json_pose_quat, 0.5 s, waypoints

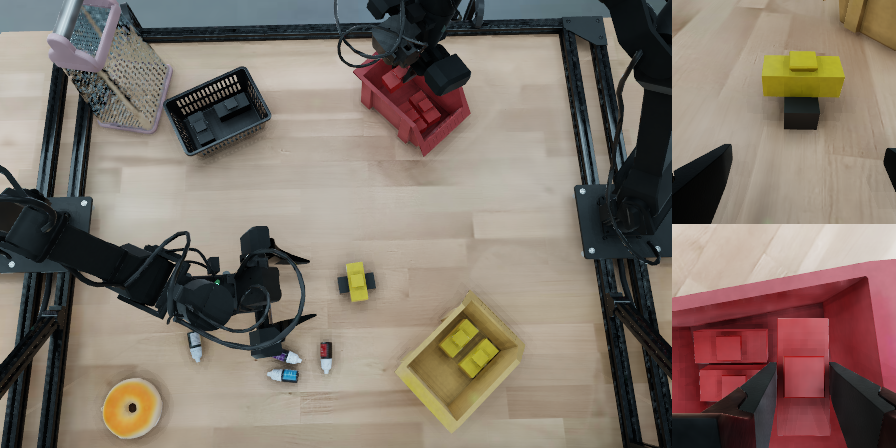R 237 -117 91, -14 22 -97, 85 53 0, 26. L -103 48 39, 10 -87 -47, -99 -11 -1, 78. Camera -201 -2 802, 25 0 -97, -3 -100 -1
{"right": {"position": [0.237, -0.117, 0.091], "rotation": [0.114, -0.481, -0.867, -0.065], "gripper": 0.026}, "left": {"position": [-0.103, 0.048, 0.039], "rotation": [0.340, 0.639, -0.573, 0.385], "gripper": 0.078}}

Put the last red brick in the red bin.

{"right": {"position": [0.236, -0.117, 0.041], "rotation": [0.114, -0.482, -0.866, -0.065], "gripper": 0.014}, "left": {"position": [-0.103, 0.048, 0.038], "rotation": [0.338, 0.640, -0.569, 0.389], "gripper": 0.080}}
